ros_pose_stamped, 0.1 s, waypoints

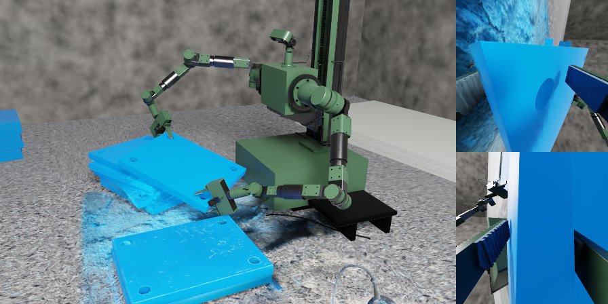R 538 -335 273, -17 79 -59, 39 -49 -78, 58. L 498 177 133, 61 -67 -43, 34 -28 90, 86. Camera 938 1742 965, -32 -88 -34, -94 34 0
right_pose: {position: {x: 0.5382, y: -0.3354, z: 0.2730}, orientation: {x: -0.864, y: -0.219, z: -0.014, w: 0.454}}
right_gripper: {position: 0.0579}
left_pose: {position: {x: 0.4978, y: 0.1770, z: 0.1334}, orientation: {x: 0.779, y: 0.331, z: 0.175, w: 0.502}}
left_gripper: {position: 0.0860}

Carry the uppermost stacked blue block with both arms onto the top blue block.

right_pose: {position: {x: 0.5405, y: -0.3386, z: 0.2661}, orientation: {x: -0.870, y: -0.221, z: -0.015, w: 0.440}}
right_gripper: {position: 0.0225}
left_pose: {position: {x: 0.4985, y: 0.1763, z: 0.1356}, orientation: {x: 0.778, y: 0.330, z: 0.175, w: 0.505}}
